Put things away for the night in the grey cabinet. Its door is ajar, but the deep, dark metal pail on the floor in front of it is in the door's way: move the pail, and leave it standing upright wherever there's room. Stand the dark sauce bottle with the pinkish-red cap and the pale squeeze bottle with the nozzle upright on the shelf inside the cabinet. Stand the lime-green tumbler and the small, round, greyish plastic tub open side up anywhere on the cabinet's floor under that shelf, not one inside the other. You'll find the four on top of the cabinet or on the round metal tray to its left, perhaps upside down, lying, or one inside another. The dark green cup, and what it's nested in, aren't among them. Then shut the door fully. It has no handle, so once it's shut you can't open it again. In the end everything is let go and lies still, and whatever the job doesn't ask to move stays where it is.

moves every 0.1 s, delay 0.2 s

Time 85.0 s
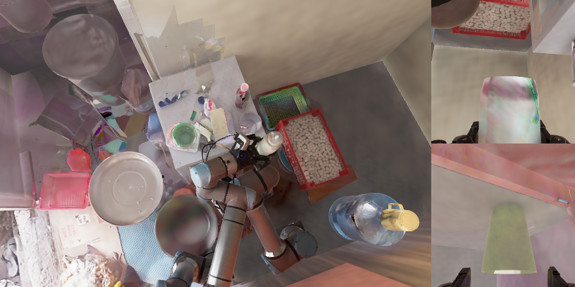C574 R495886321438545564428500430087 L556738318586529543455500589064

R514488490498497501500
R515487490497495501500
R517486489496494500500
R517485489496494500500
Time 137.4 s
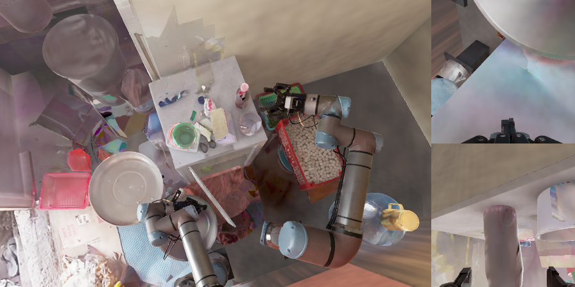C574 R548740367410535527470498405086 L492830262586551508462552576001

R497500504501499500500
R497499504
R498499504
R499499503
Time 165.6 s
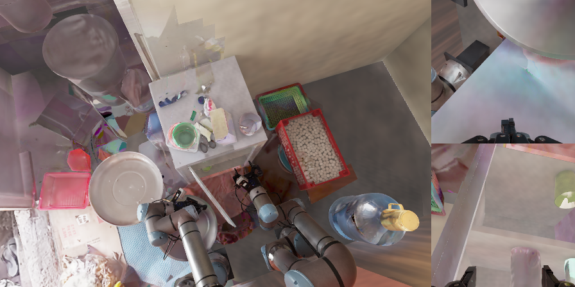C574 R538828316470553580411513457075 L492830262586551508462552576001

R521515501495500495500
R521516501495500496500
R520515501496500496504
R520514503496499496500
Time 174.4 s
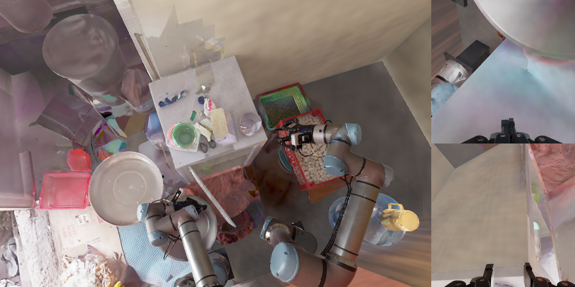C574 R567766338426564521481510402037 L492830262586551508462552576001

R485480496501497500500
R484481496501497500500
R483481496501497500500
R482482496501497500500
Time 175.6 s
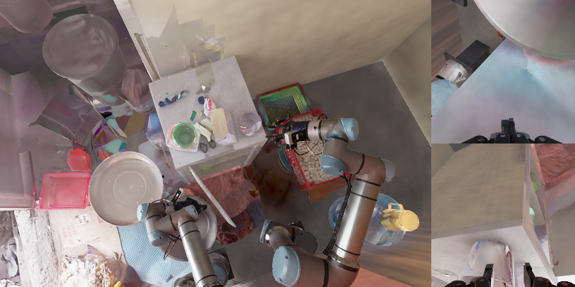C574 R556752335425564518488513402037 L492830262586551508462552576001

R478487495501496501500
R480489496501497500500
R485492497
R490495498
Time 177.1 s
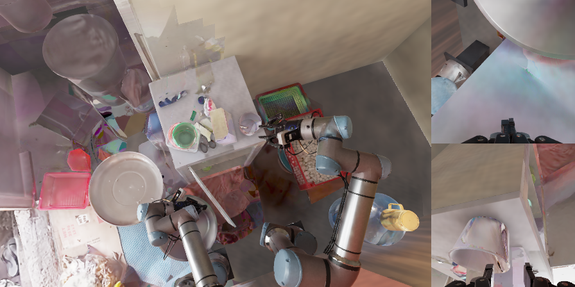C574 R548747334425564516492514401037 L492830262586551508462552576001

R483514503
R482515503
R481515503
R481515503
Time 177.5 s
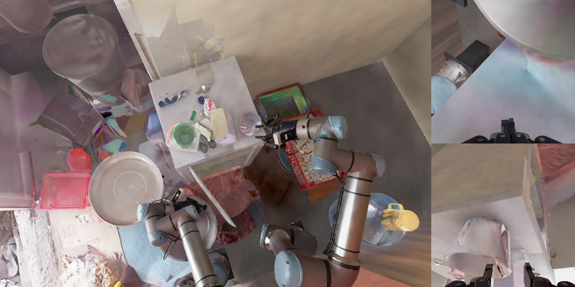C574 R545750334425564516492515401037 L492830262586551508462552576001

R482515503
R484514503
R488511502
R489510502
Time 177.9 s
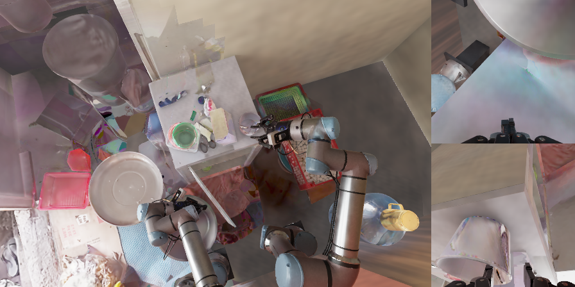C574 R540753335425564516492515401037 L492830262586551508462552576001

R490509502
R491507502
R492506501
R493506501
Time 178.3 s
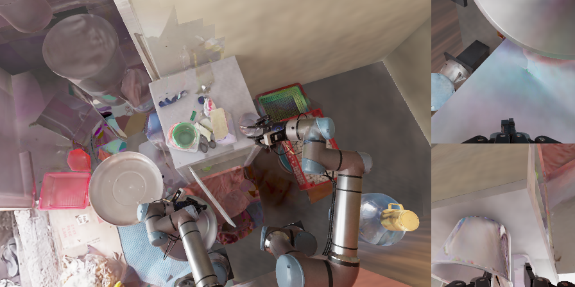C574 R538756336425564516492515401037 L492830262586551508462552576001

R495504501
R497503501
R498502501499500500462
R499502500499500500462
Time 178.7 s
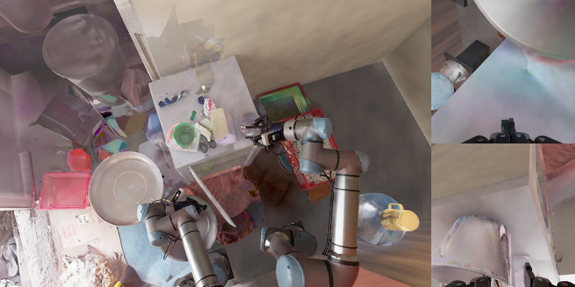C574 R536757336425564516492515401037 L492830262586551508462552576001

R500501500499500500462
hold
R500500500500500501471
R500500500500500501487
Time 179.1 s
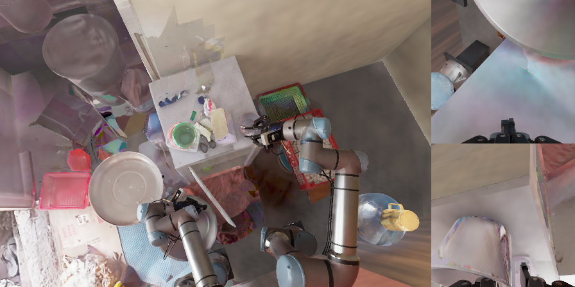C574 R536757336425564515492514401021 L492830262586551508462552576001

R500500500500500501490
R500500500500500500490
R500501500500500500490
hold
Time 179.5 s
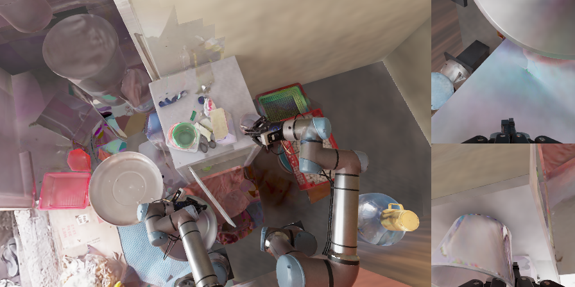C574 R536757336424564515492514401009 L492830262586551508462552576001

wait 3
R500494500
R500488500
R500487500
R500482500
R500480500
R500483500
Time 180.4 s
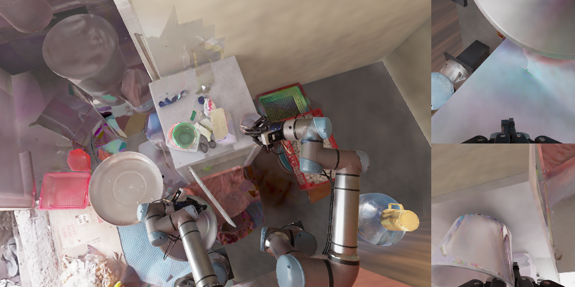C574 R536756336424563515492514401009 L492830262586551508462552576001

R500487500
R500492501
R500495501
R500497501
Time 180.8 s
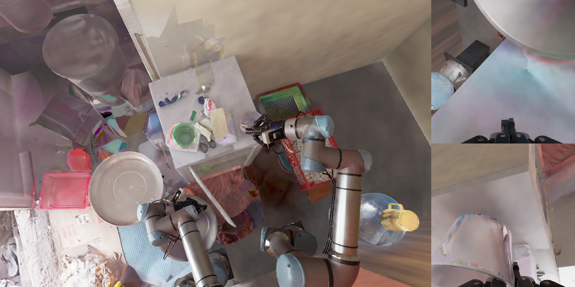C574 R536752336424563515492514401009 L492830262586551508462552576001

R500498501
hold
hold
hold
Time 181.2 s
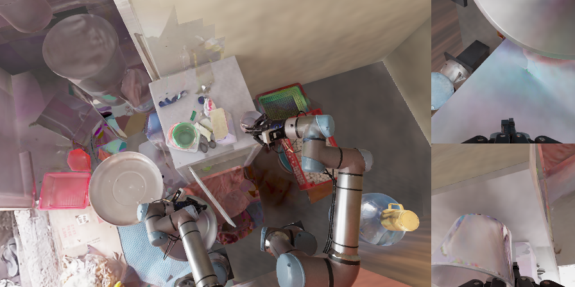C574 R536751336424564515492514401009 L492830262586551508462552576001

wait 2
R501499494499498500491
R503497488499496499491
R505495483498495499491
R506493479498494499491
R507492478498494499491
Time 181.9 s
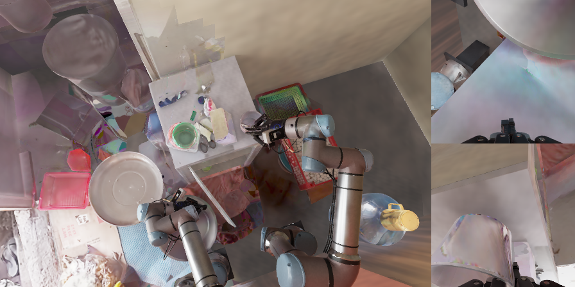C574 R536751335424564514493513401009 L492830262586551508462552576001

R507492477498494499491
R507493477498494499491
R507493477498493499491
R507493476498493499491
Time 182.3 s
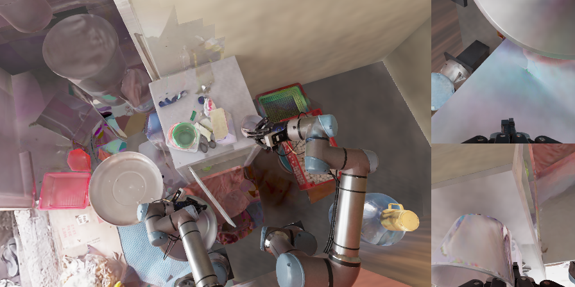C574 R537749330424565509498512401009 L492830262586551508462552576001

R507493476498493499491
R507493476498493499491
R507493476498493499491
R507494477498494499491
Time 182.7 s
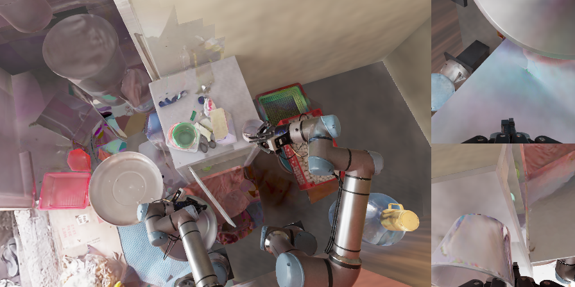C574 R538748325424565504503510401009 L492830262586551508462552576001

R507495476498494499491
R507497476497493499491
R507498476497493499491
R507499475497493499491
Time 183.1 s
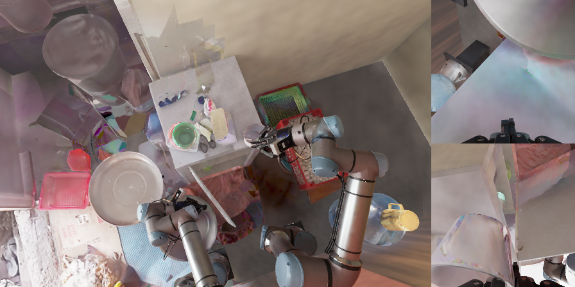C574 R540747319425566498510508401009 L492830262586551508462552576001

R508500475497492499491
R508501475497492500491
R508501475497492500491
R507501477497493500491
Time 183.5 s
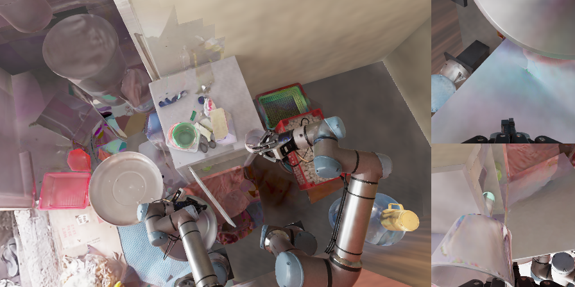C574 R542746314426567492515505401009 L492830262586551508462552576001

R506504478497493500491
R506507479497493500491
R506510480497493500491
R506512480497492500491
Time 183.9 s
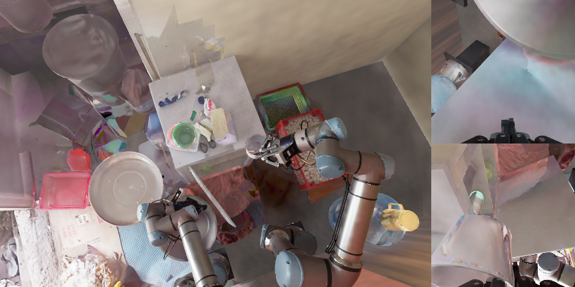C574 R543747307427566485522502402009 L492830262586551508462552576001

R505514480496492500491
R505515480496492501491
R505515480496492501491
R505514482497493501491
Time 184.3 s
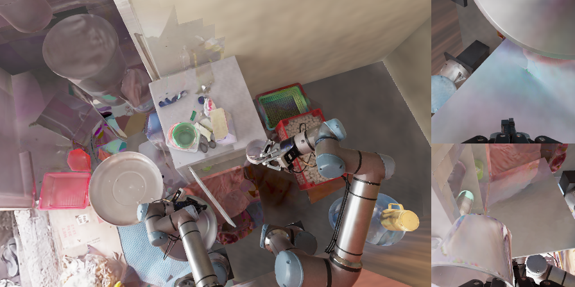C574 R545749302428566479528500404009 L492830262586551508462552576001

R504516485497494501491
R504518487497495501491
R503520489497495501491
R503522490497495500491
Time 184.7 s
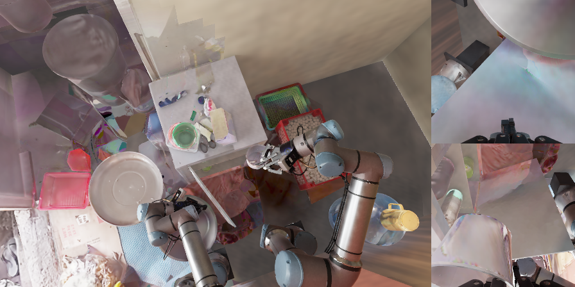C574 R546753298429565473534497406009 L492830262586551508462552576001

R502523490497495500491
R502523491498495501491
R502523491498495501491
R502523492498495501491
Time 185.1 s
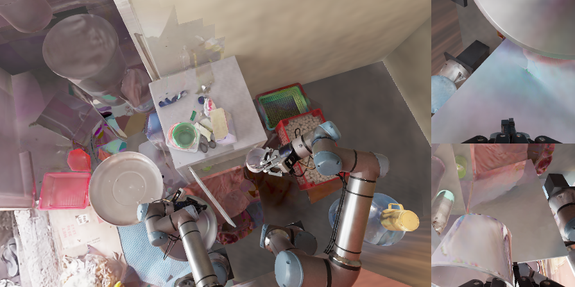C574 R546758296430564468538495407009 L492830262586551508462552576001

R501523493499495501491
R500524495499496501491
R500524496499497501491
R499525497
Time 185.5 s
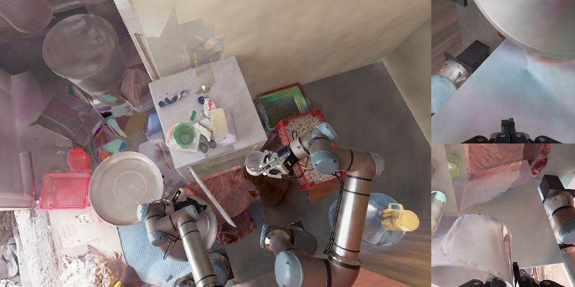C574 R547763294431563464541494409009 L492830262586551508462552576001

R499525498499498500491
R499525498499497500491
R499525498
R499525498499497501491
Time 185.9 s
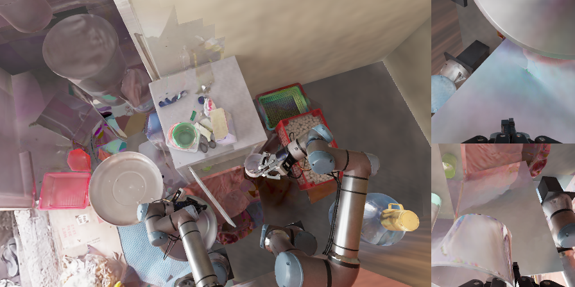C574 R547768293431562462543493410009 L492830262586551508462552576001

R499520499
R499520500
R499520501
R498522501
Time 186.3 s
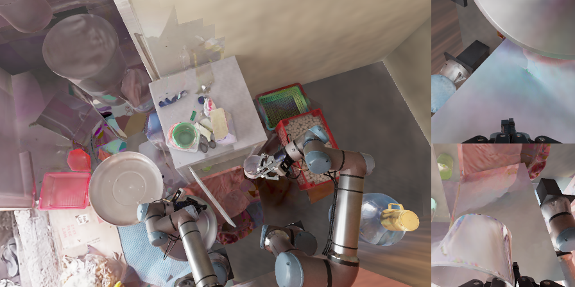C574 R546775292432561460545492411009 L492830262586551508462552576001

R498524502
R497525502
R497525502
R497525502
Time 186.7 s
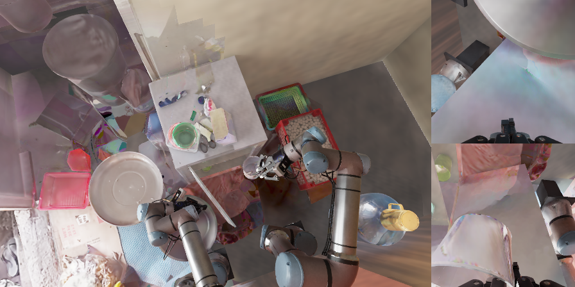C574 R546780293432561459546492411009 L492830262586551508462552576001

R497525502
R497519502
R497520502
R497520502
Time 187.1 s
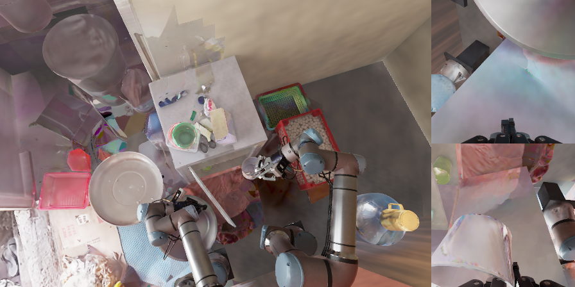C574 R546785293432561459546492411009 L492830262586551508462552576001

R496522502
R496523502500501501491
R496524502
R496525502
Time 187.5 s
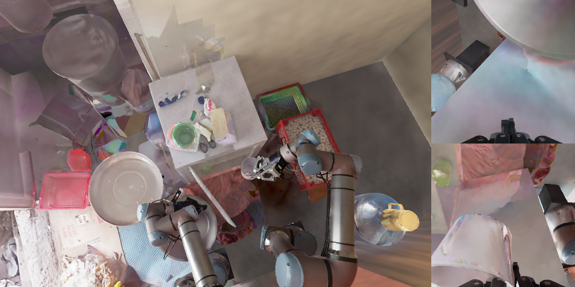C574 R545790293432561459546492411009 L492830262586551508462552576001

R496525502500502500491
R495525502
R496520502
R496520502
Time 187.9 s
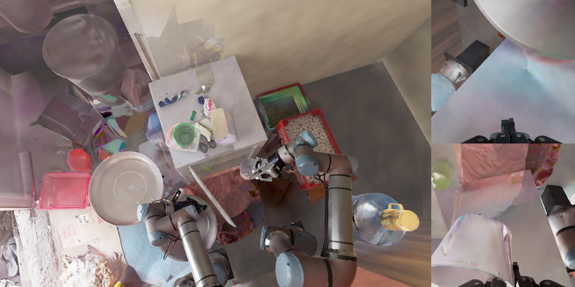C574 R544795294431560460545492411009 L492830262586551508462552576001

R496520502500502500491
R496522502
R496523501501503500491
R496524501501503500491
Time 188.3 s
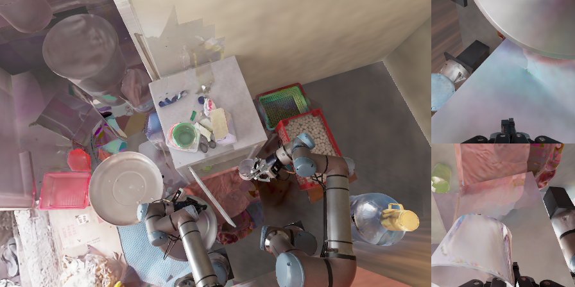C574 R543800294431560460544492411009 L492830262586551508462552576001

R495525501501503500491
R495525501501503500491
R495525501
R496519501
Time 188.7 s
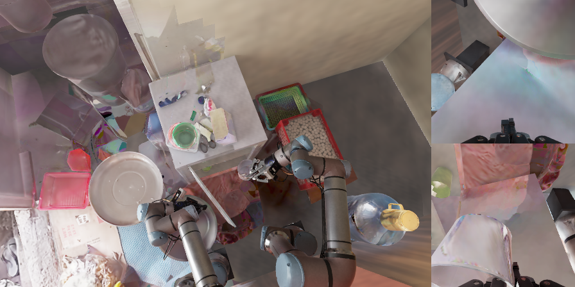C574 R542806294430561462542492410009 L492830262586551508462552576001

R496519501500503500491
R496520501500503500491
R496522501500504499491
R496523501500504499491
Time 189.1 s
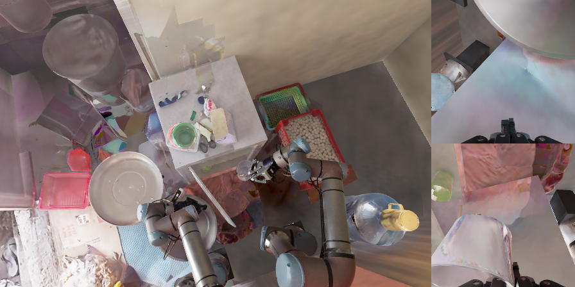C574 R541811294429561464541492409009 L492830262586551508462552576001

R496524500501504499491
R495524500501504499491
R495524500501504500491
R495525500501504500491
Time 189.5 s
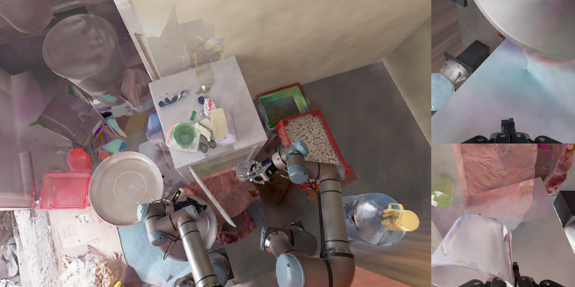C574 R540816295429561466538492408009 L492830262586551508462552576001

R496519500501503500491
R496519500501503500491
R496520500500504499491
R496521500500504499491
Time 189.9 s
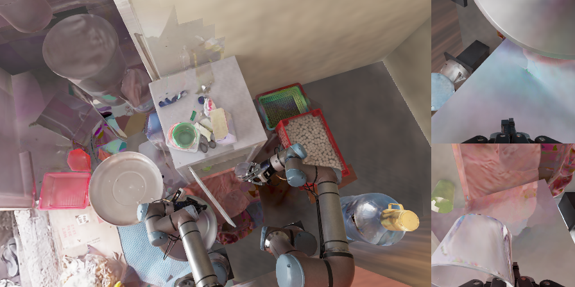C574 R539822295428562468534492406009 L492830262586551508462552576001

R496523500500505499491
R496524501501505499491
R496525501501505499491
R495525501501505499491
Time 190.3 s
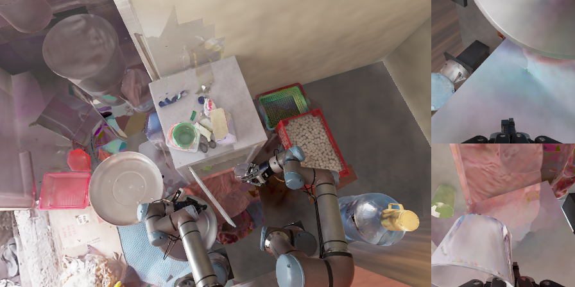C574 R538827295427562471531492405009 L492830262586551508462552576001

R495525500501505499491
R496519500500504499491
R496519500501505499491
R496520501501505499491
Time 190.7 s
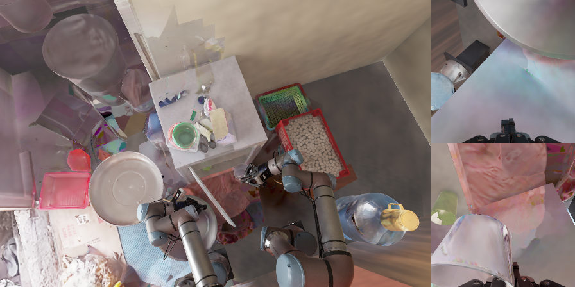C574 R537833295427563474527492404009 L492830262586551508462552576001

R496521501501506499491
R496523501501506499491
R496524501501506499491
R496525501501506499491
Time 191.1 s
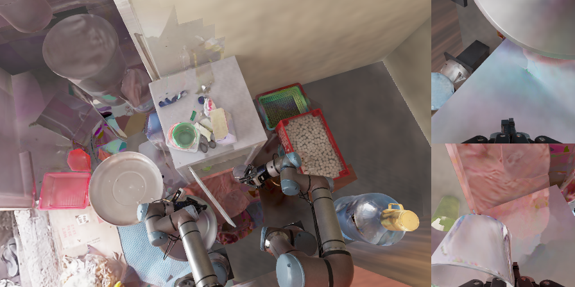C574 R536838295427564478523493403009 L492830262586551508462552576001

R495525501501506498491
R496521501501506499491
R496521501501506499491
R496521502501507499491
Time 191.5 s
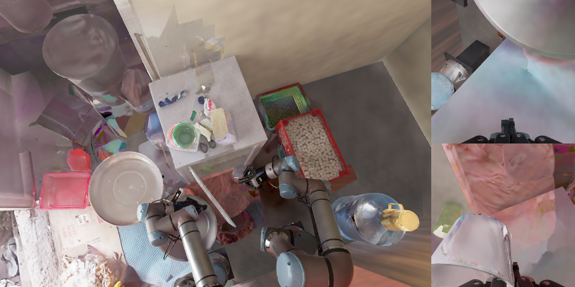C574 R535844295426565482518493402009 L492830262586551508462552576001

R495522503501507498491
R495523503501507498491
R495524503501508498491
R495523503502507498491
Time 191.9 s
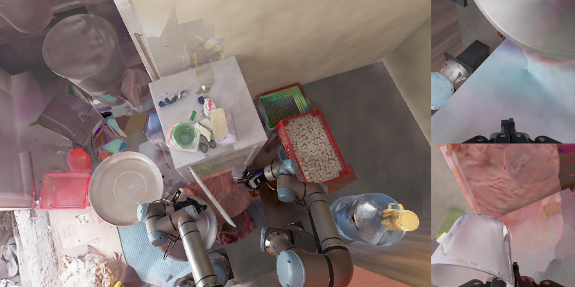C574 R534849295426566486513493401009 L492830262586551508462552576001

R495523503502508498491
R495523504502508498491
R495523505502509498491
R495523505502509499491
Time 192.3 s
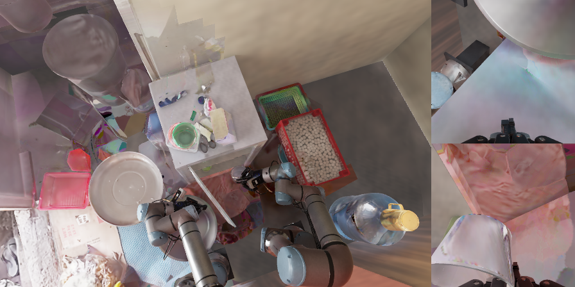C574 R533855296427568491506494400009 L492830262586551508462552576001

R496521504502508499491
R496521505502509499491
R496521506503509499491
R496521507503510499491
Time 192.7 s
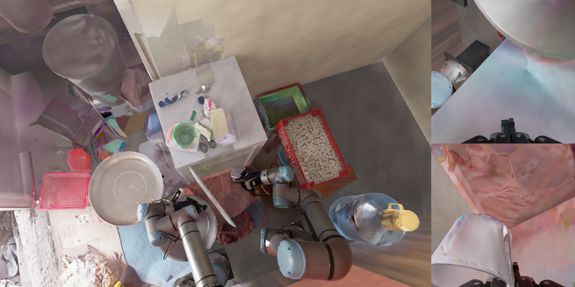C574 R532860298427569498499496400009 L492830262586551508462552576001

R496521507503510499491
R496521508503510499491
R496521508503510499491
R496522509503510499491
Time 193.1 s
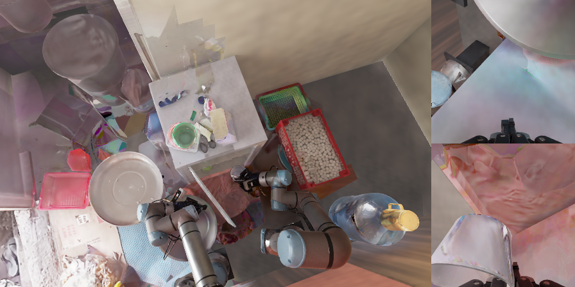C574 R531865299428569505491498400009 L492830262586551508462552576001

R497520508503509499491
R497520509503509499491
R497520509503510499491
R497520510503510499491
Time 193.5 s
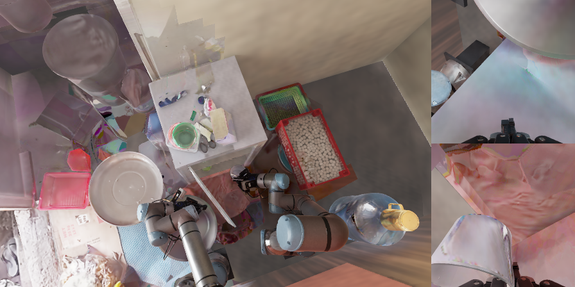C574 R530870301430570512483500401009 L492830262586551508462552576001

R498518509503509499491
R498518510503509500491
R498519510504509500491
R498520511504510500491
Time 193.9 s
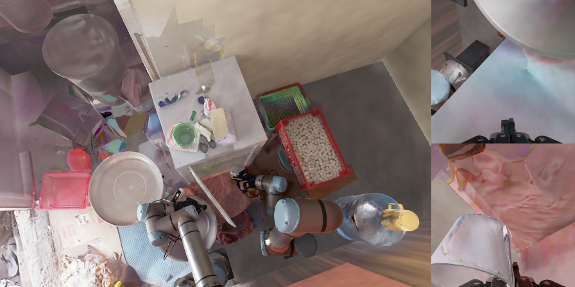C574 R530875304432570519475503403009 L492830262586551508462552576001

R498519510504509500491
R499519511504510500491
R499519511504510501491
R499520512505510501491
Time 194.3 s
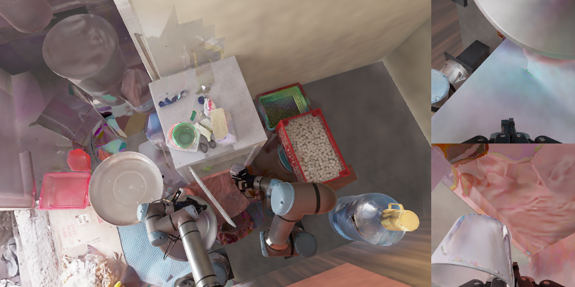C574 R529880306433570527468505405009 L492830262586551508462552576001

R499520513505510501491
R498520514505510501491
R497520514505510501491
R496519515505509502491
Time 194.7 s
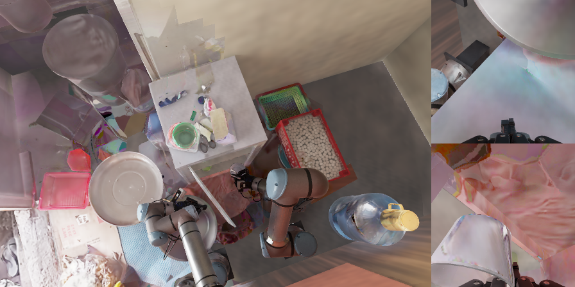C574 R529885309436568534460508409009 L492830262586551508462552576001

R495519515505509502491
R496516513505508502491
R492513513504506501491
R489509514503504501491
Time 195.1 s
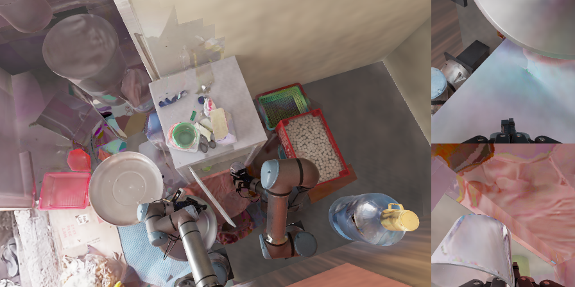C574 R529889312438566541454511412009 L492830262586551508462552576001

R486507515502503501491
R484506516
R482505516
R482505516
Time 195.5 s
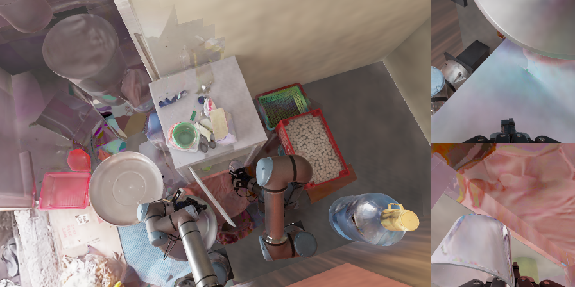C574 R526892316439564546449513415009 L492830262586551508462552576001

R482506516501501500491
R486504512
R485504512
R485504512
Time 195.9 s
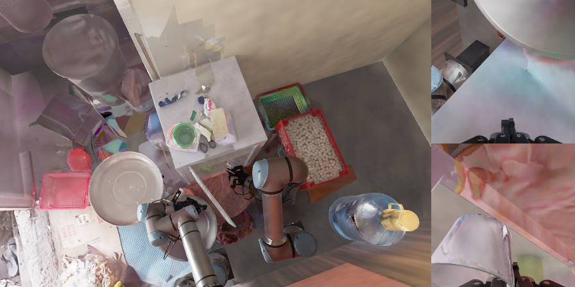C574 R522893319439564547448514415009 L492830262586551508462552576001

R483504513
R482504514
R482504514
R482503514
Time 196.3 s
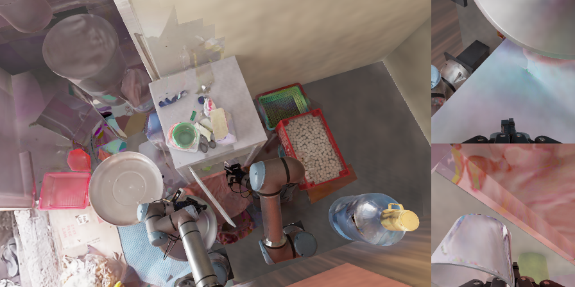C574 R518894323440564548448514416009 L492830262586551508462552576001

R484502513
R485502512
R486501511
R489501509
